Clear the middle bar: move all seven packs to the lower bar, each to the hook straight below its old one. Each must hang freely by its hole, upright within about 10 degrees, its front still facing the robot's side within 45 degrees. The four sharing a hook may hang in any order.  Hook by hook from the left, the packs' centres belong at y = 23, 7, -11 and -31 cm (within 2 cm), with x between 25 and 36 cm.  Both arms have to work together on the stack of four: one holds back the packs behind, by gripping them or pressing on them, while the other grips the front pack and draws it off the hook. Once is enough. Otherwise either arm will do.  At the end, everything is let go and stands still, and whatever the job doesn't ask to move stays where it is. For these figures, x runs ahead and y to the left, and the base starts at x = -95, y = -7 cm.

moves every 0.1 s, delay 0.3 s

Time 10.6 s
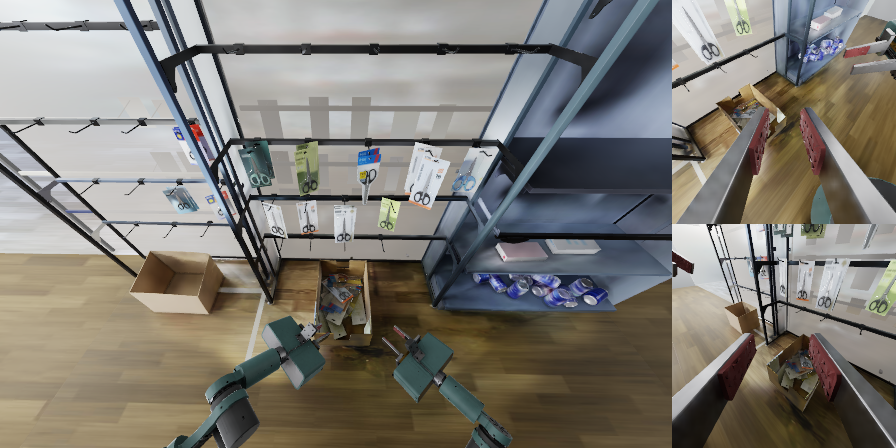C547 R538679305442527577580500560042e598629185 L491668305562560551565499424023e400636212 E500547

B518498502
B518498502
B518498502
B519499502
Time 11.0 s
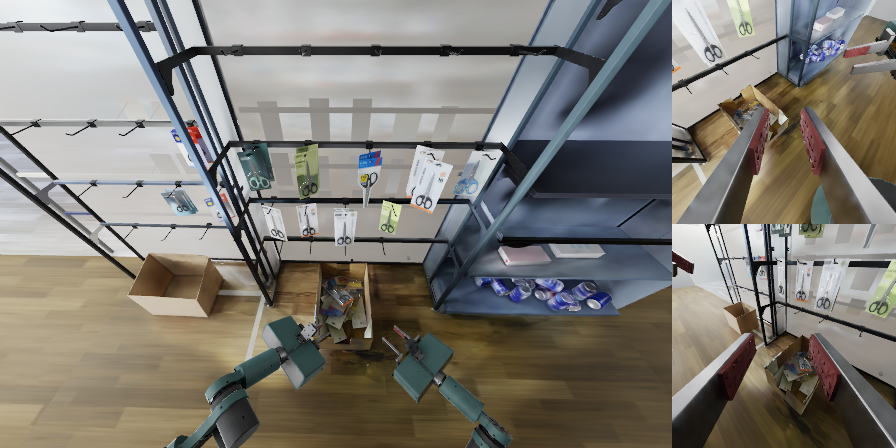C547 R540682307439527574577500564042e605633190 L492672306560560554568499426023e406639209 E500547

B519499501
B519498501
B519498502
B519498502
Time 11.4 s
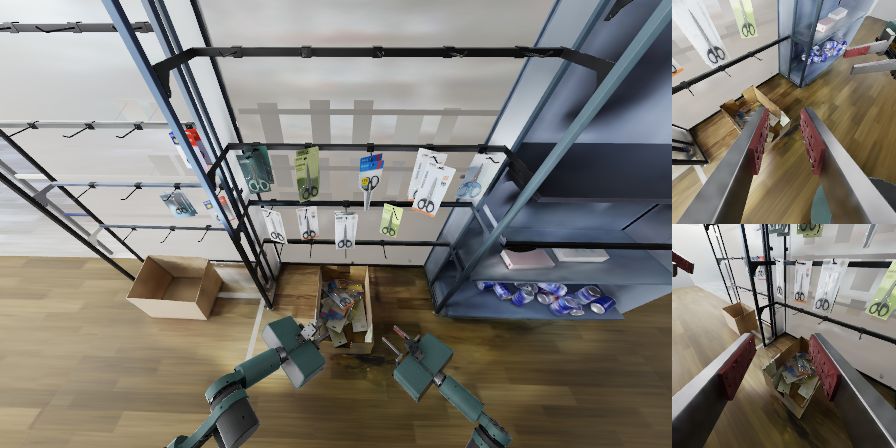C547 R534680305439527574577500564042e598630188 L486670304560560554568499426023e399637207 E500547

B519498502
B519498501
B519498501
B519498502
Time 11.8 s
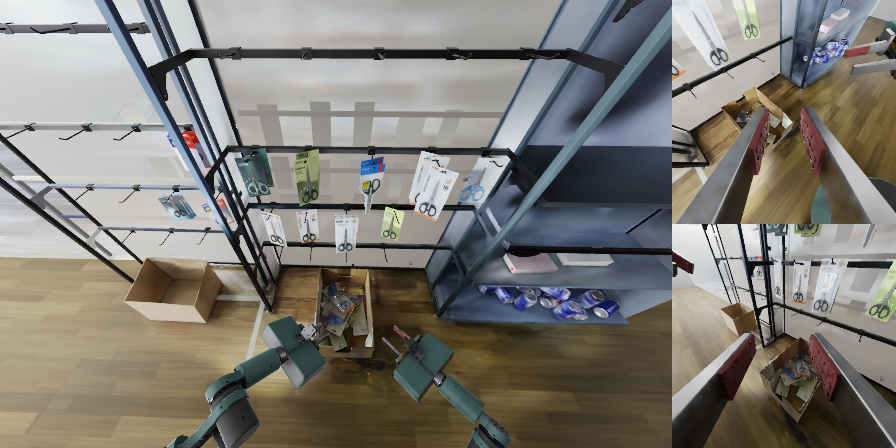C547 R539680306439527575577500563042e603630189 L491670305560560554568499426023e404637208 E500547

B519498502
B519498502
B519498502
B519498501
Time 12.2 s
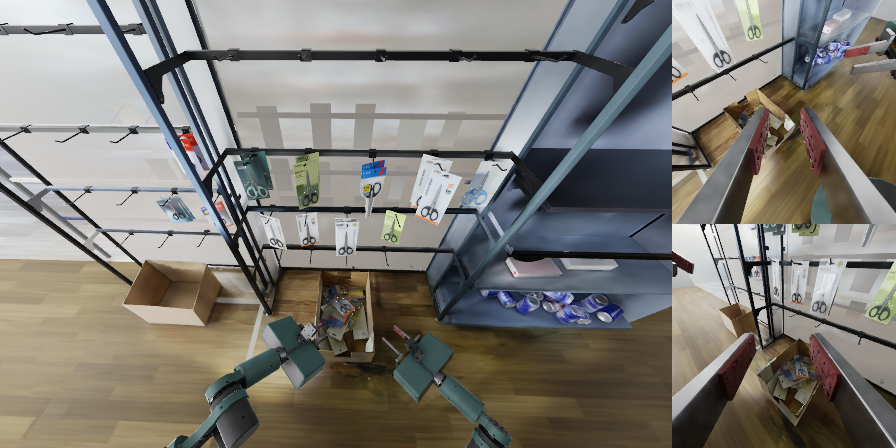C547 R538681307439527574577500564042e602632190 L490671306559560554568499427023e404638208 E500547

B518498501
B518498502
B518498502
B519498502
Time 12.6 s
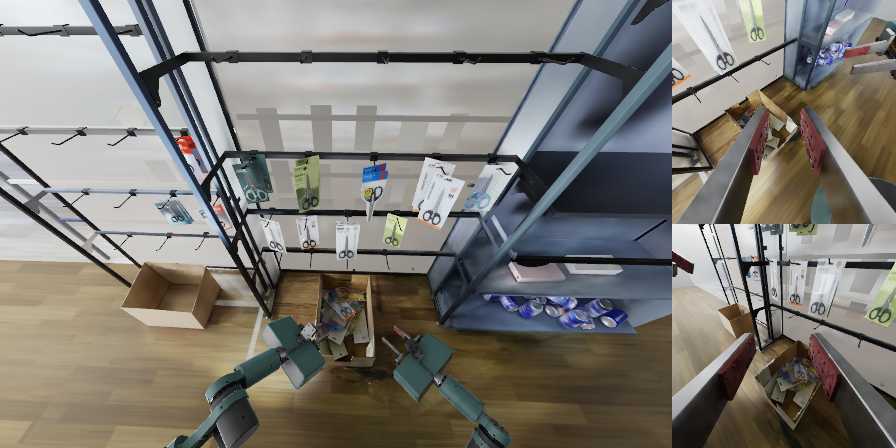C547 R539680307438527574577500564042e605630190 L492670306559560554568499427023e406637208 E500547

B519498501
B519498501
B519498502
B519498502
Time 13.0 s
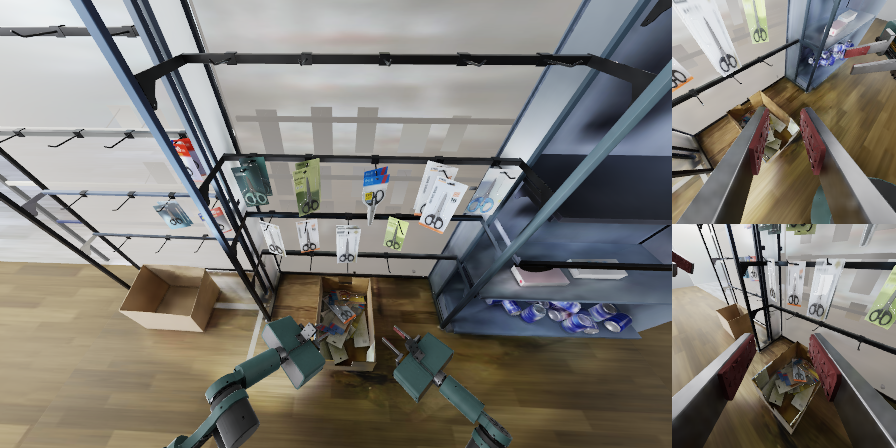C547 R540679307439527575577500564042e605629189 L493668306560560554568499426023e406636208 E500547

B519498502
B519498502
B519498502
B519498501
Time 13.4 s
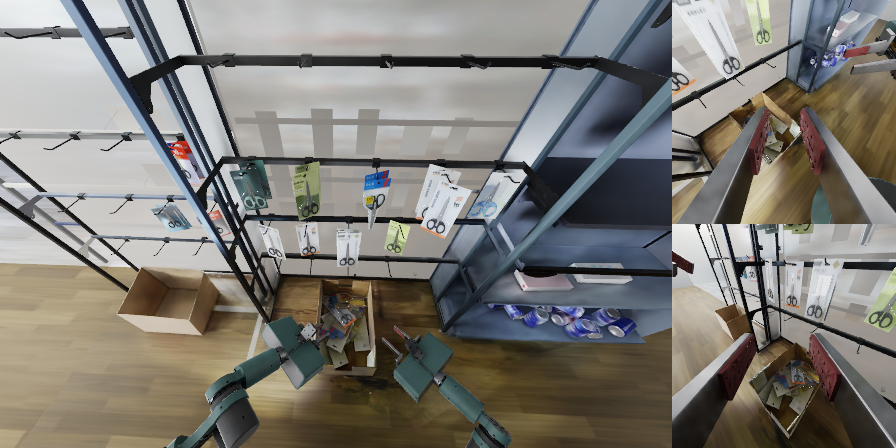C547 R538682302438527574576500565042e604632186 L490672301559560555569499427023e405639202 E500547

B519498501
B519498502
B519498502
B518498502
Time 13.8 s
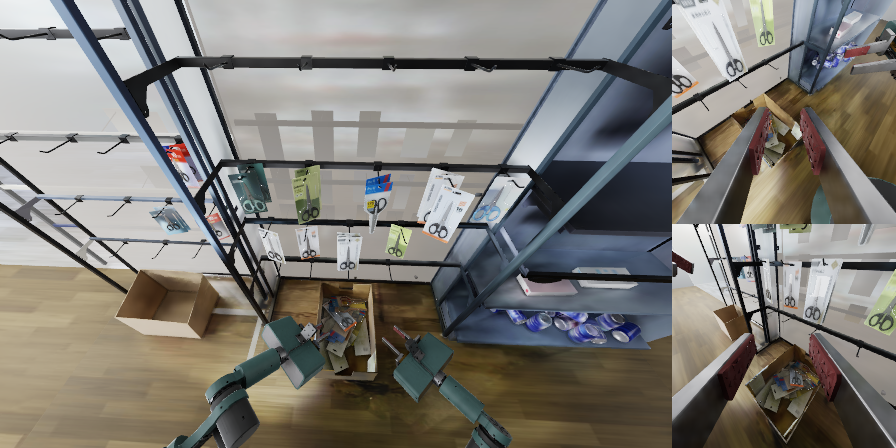C547 R540681305438527574577500564042e605631188 L492671303559560554568499427023e406638205 E500547

B518498502
B518498501
B519498501
B519498502
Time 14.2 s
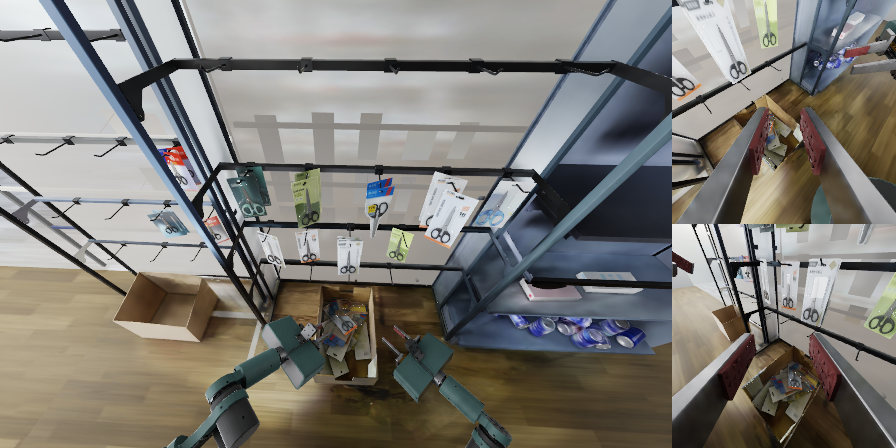C547 R543680307439527575578500563042e606630189 L495669306560560553567499426023e408636209 E500547

B519498502
B519498502
B519498502
B519498502
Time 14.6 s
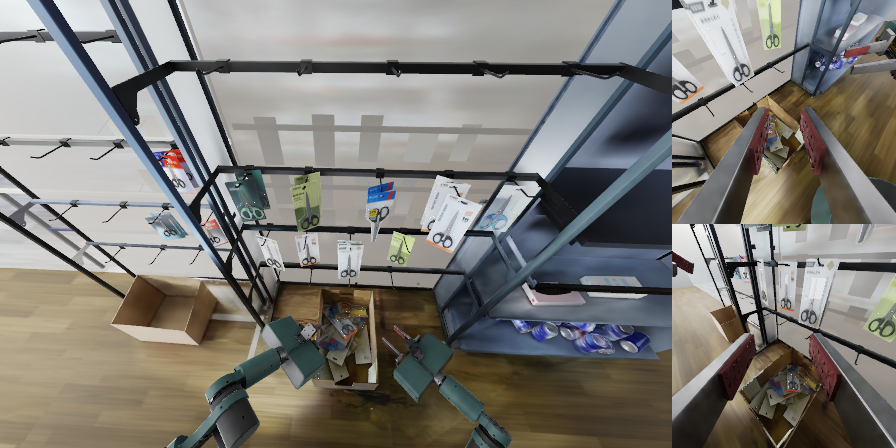C547 R538679307439527575577500563042e602629189 L490669306560560553567499426023e403636209 E500547

B519498502
B519498501
B519498501
B519498501
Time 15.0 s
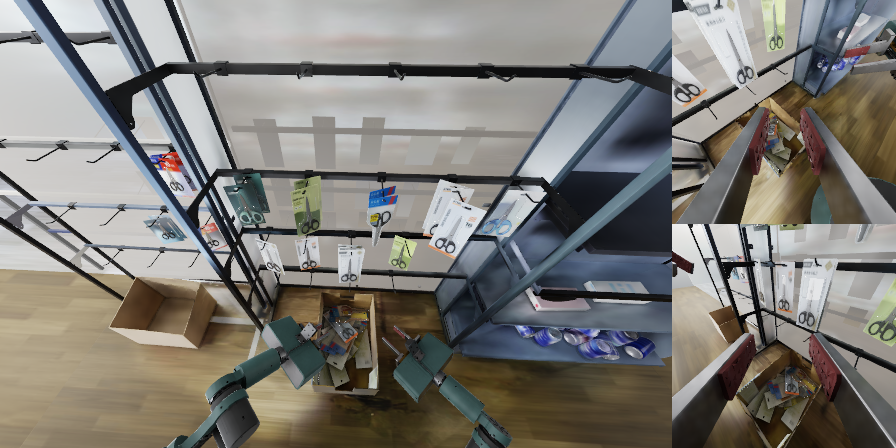C547 R538680305438527574577500564042e603631188 L491670304559560554568499427023e404637206 E500547

B519499502
B518499502
B518499502
B519499502
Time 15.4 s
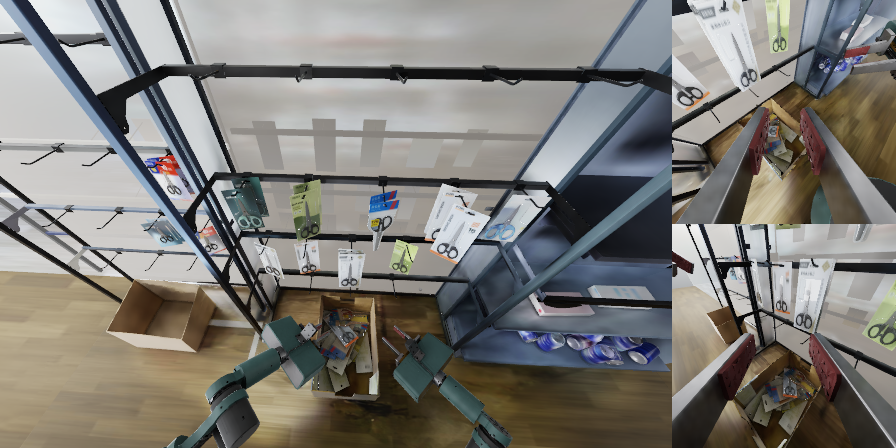C547 R534679307440527575578500563042e597629188 L486669306560560553567499426023e398636210 E500547

B519499502
B519499501
B519499501
B519499502
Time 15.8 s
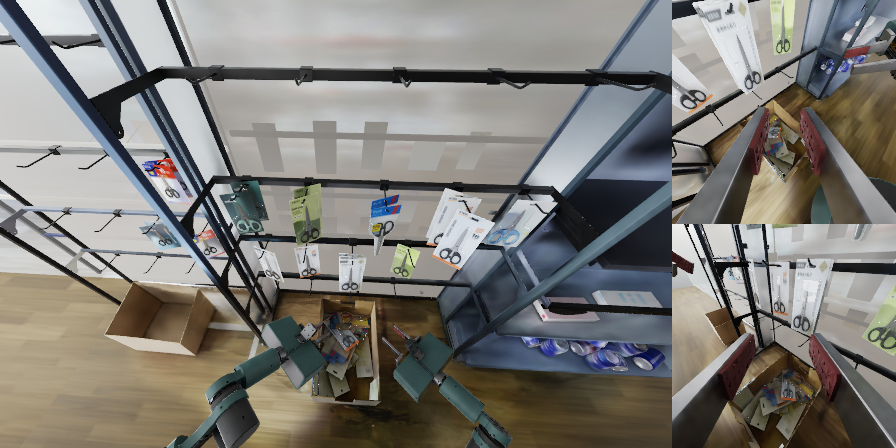C547 R541680304438527574576500565042e607630187 L493670302559560555569499427023e408637203 E500547

B519499502
B519499502
B519499501
B519499501
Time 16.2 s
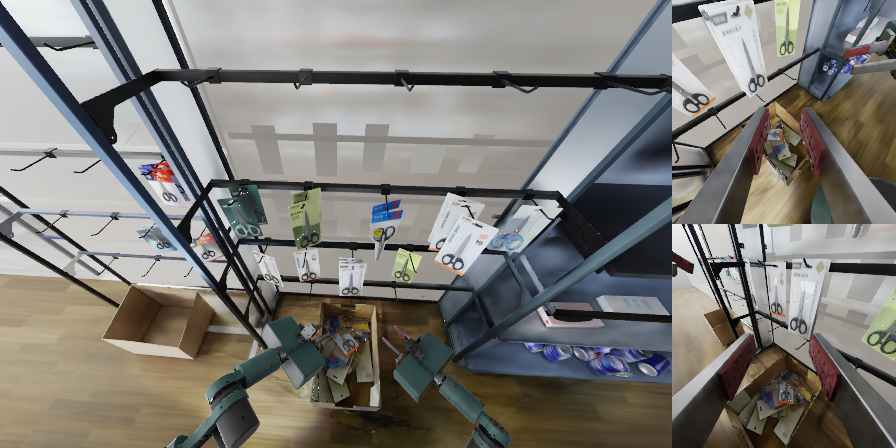C547 R540681308438527574576500565042e606631191 L492670306559560555569499427023e407637208 E500547

B519499502
B519499502
B518499502
B518499502
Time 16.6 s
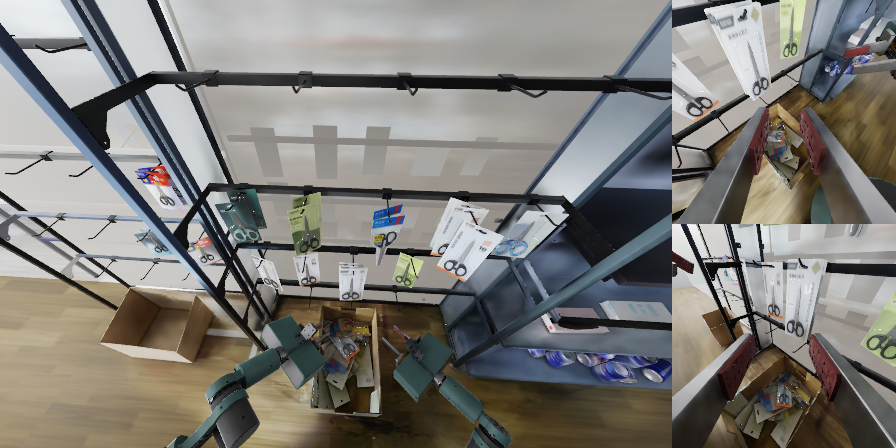C547 R538679305440527575578500563042e601630187 L490669304560560553567499426023e403636208 E500547

B518499501
B519499501
B519499502
B519499502
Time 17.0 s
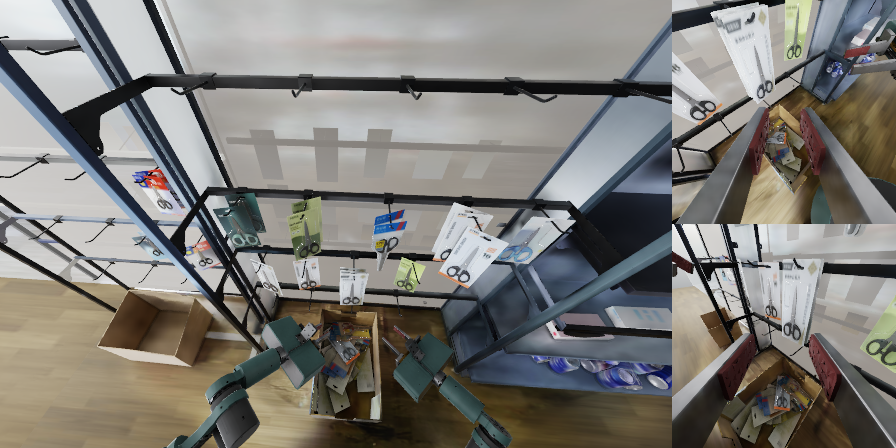C547 R539678308438527574577500564042e604628191 L491668307559560554568499427023e405635209 E500547

B519500502
B519500501
B519500501
B519499502
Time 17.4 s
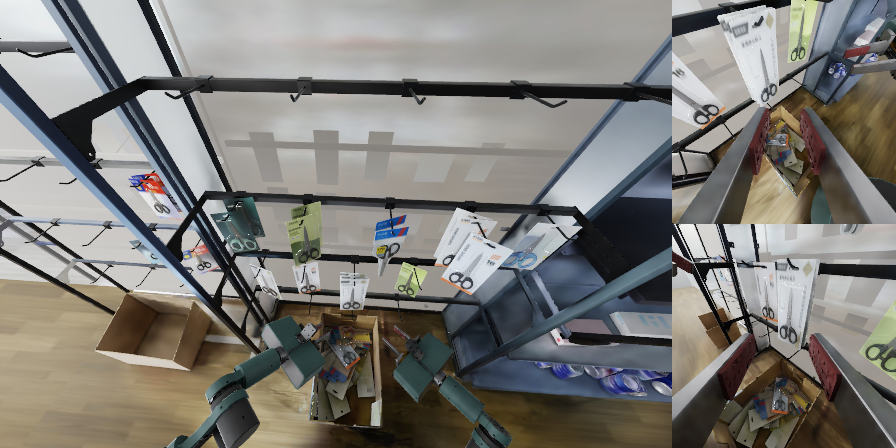C547 R539679308439527574577500564042e604630191 L492669307559560554568499427023e405636210 E500547

B519499502
B519499502
B519499502
B519500501
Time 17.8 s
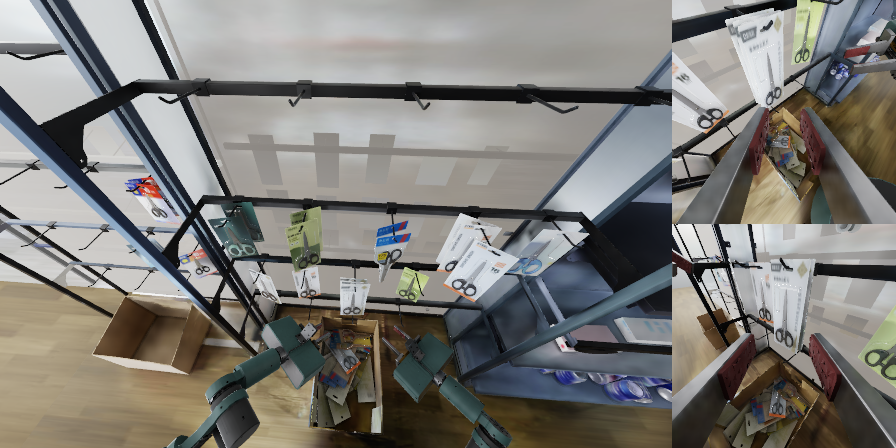C547 R538681305438527574577500564042e603631187 L490670303559560554568499427023e404638205 E500547

B519500502
B514500501
B509500501
hold
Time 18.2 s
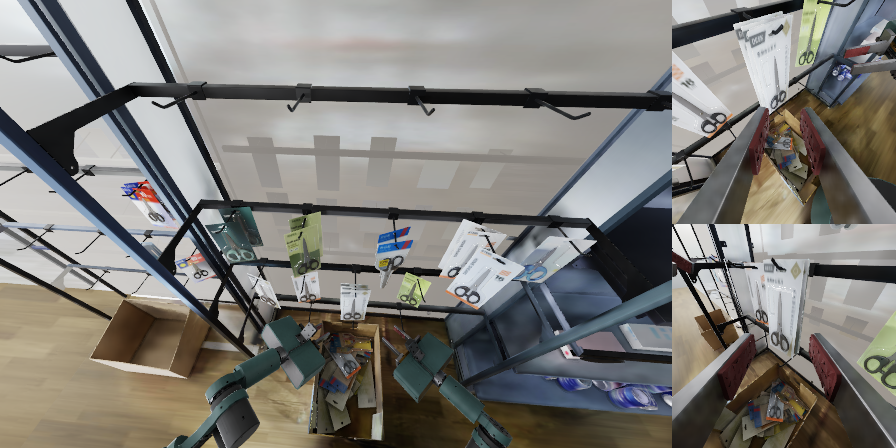C547 R540680308438527574577500564042e605630190 L492669307559560554568499427023e406637209 E500547

hold
hold
hold
R494501501500498501500e500502505
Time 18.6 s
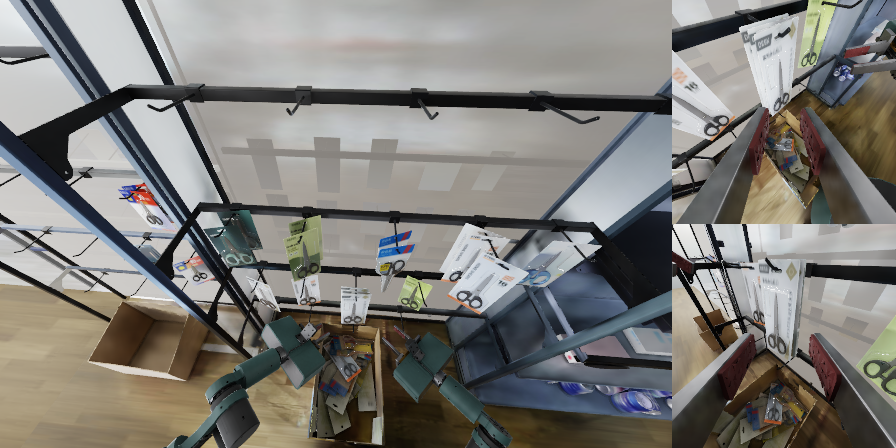C547 R534680305439527575577500564042e599630188 L487669304560560554568499426023e400636207 E500547

R479506505499493502500e504506521
R466514509499488502500e509509541
R464522512498484501500e513508557
R475529517496483498500e515505567
R493534525496485494500e516498571
R513533533497489491500e514492567
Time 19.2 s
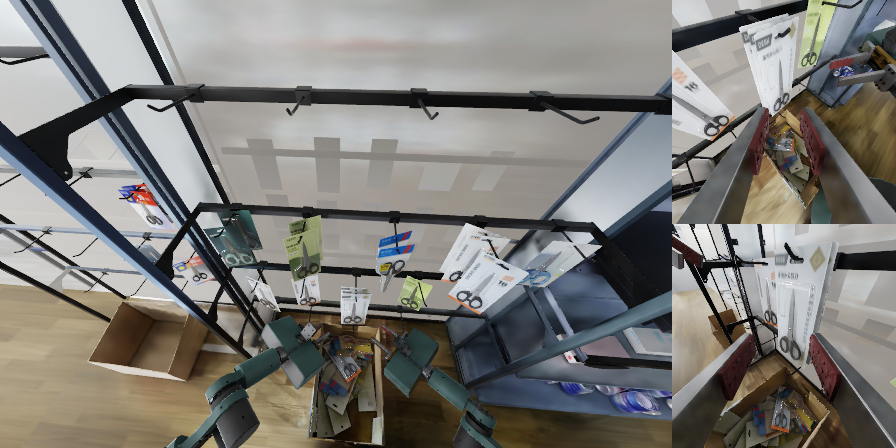C547 R524684307429526566569503573042e601632200 L487669304560560554568499426023e400636206 E500547

R528527539498493490500e512488558
R532520536498496491500e509488545
R524510525499498494500e506491528
R510503510e503496510
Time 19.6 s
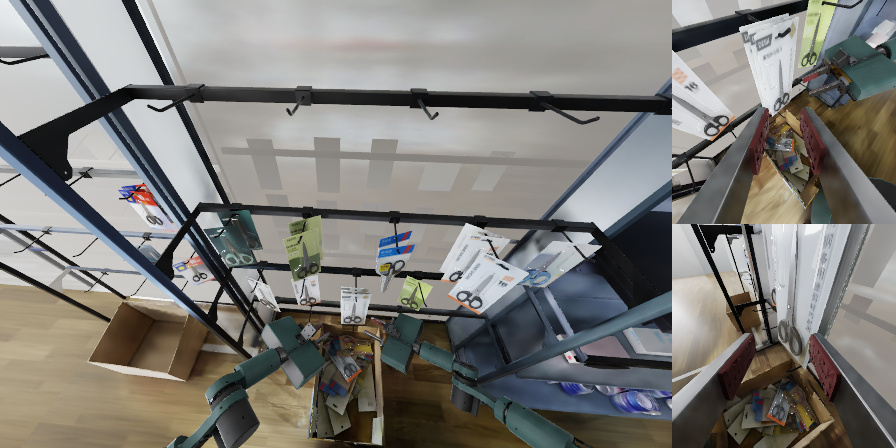C547 R524698319421537549553502584042e607631226 L487669304560560554568499426023e400636206 E500547

R501500502
hold
hold
hold
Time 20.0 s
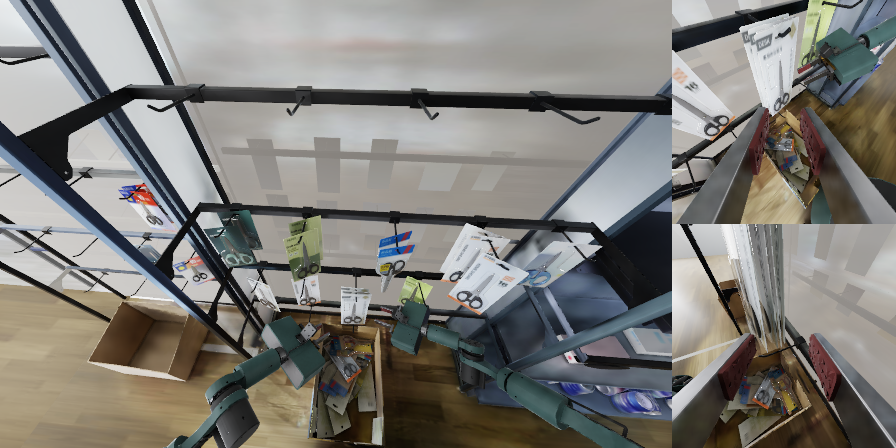C547 R533702327423543547551499586041e610628238 L487669304560560554568499426023e400637207 E500547

R497500505 L501501503501500499500
R494500511 L503501507
R492500513 L503501508501500499500
R492500512 L502500509
R492500510 L503500509501500499500
R491500508 L503500509
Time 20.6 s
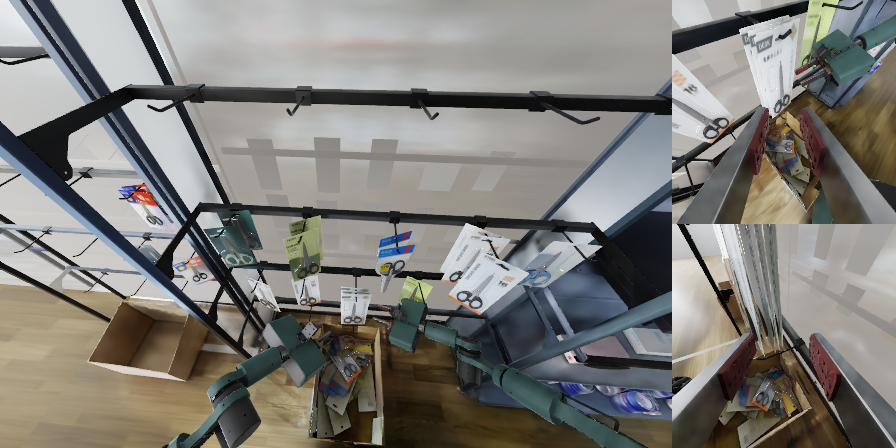C547 R531702330423543547552500586041e607628240 L488670305560559554567499426023e400637208 E500547

R489500503 L503501508501500499500
R489500499 L503500508502500498500
R494500498 L501500505
R493500498 L501501505
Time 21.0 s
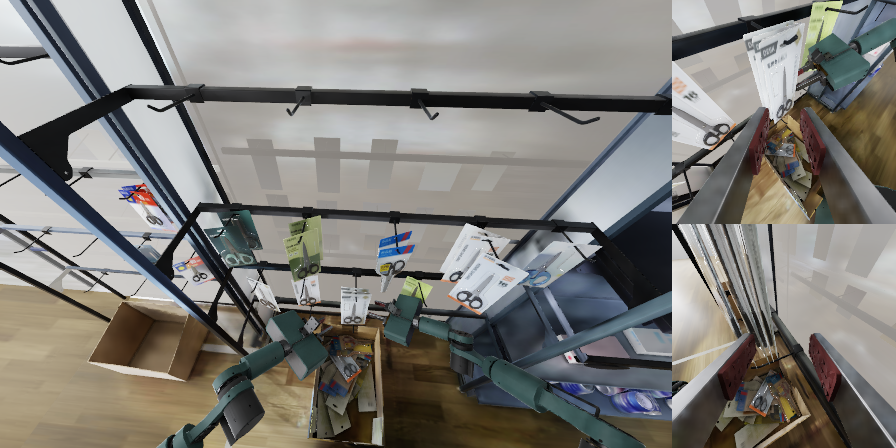C547 R527702334423543547552500586041e602627244 L489670309561557555567499426023e401637210 E500547

R492500498 L502501506
R493500498 L502500506
R493500499 L502500505501500499500
R493500499 L502500505
